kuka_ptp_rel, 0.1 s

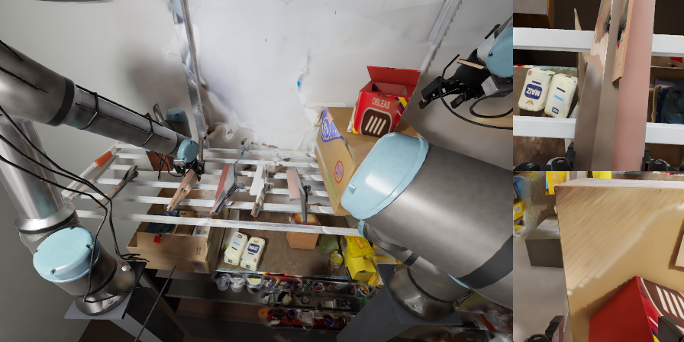R joints 44 -128 111 -95 -71 -42, 366 -527 414, 48 -2 -88, 1 100 -2, 88. L joints 57 -76 122 -134 -91 -31, 461 312 29, -3 0 -100, 4 100 0, 55. Camera -253 2 679, 76 2 -65, 2 -100 -1

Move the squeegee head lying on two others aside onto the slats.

L: PTP_REL {A1 -0.01, A2 0.15, A3 -0.02, A4 -0.13, A5 0.00, A6 -0.01}
L: GRIP(15.5)
